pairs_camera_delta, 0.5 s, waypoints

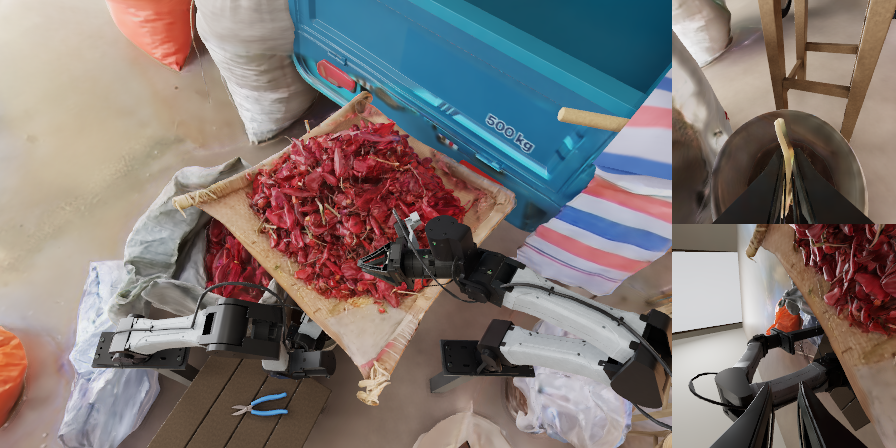R 62 83 799, -90 6 44, 40 53 74, 20. L -57 252 1102, 26 -55 79, 93 36 -5, 8. Camera 1428, 3 -50 -87

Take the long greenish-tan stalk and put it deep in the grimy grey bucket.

R: position x=+0 y=+0 z=+0 rotation rx=+0.0 ry=+0.1 rz=+0.0 grip=+1 | L: position x=+11 y=+4 z=+69 rotation rx=-12.9 ry=-0.3 rz=+9.9 grip=-4
